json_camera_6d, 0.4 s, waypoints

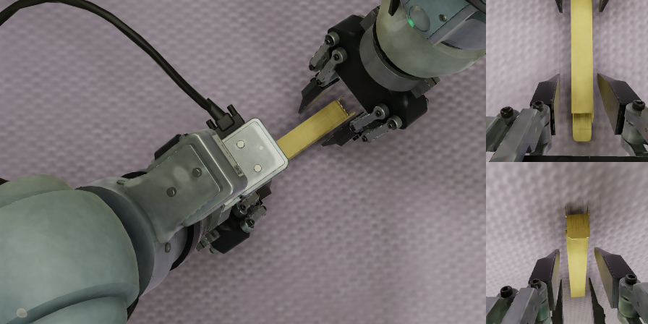R 65 -33 685, -34 33 88, 58 81 -8, 33. L 8 5 686, 38 -19 91, 58 81 -7, 33. Camera 706, 0 -9 -100
{"right": {"position": [0.065, -0.033, 0.685], "rotation": [0.739, -0.484, 0.468, 0.582, 0.809, -0.083], "gripper": 0.033}, "left": {"position": [0.008, 0.005, 0.686], "rotation": [0.722, -0.554, -0.415, 0.581, 0.811, -0.072], "gripper": 0.033}}

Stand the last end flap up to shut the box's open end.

{"right": {"position": [0.050, -0.021, 0.692], "rotation": [0.738, -0.485, 0.469, 0.584, 0.808, -0.083], "gripper": 0.034}, "left": {"position": [-0.012, 0.023, 0.683], "rotation": [0.719, -0.553, -0.420, 0.579, 0.811, -0.077], "gripper": 0.034}}
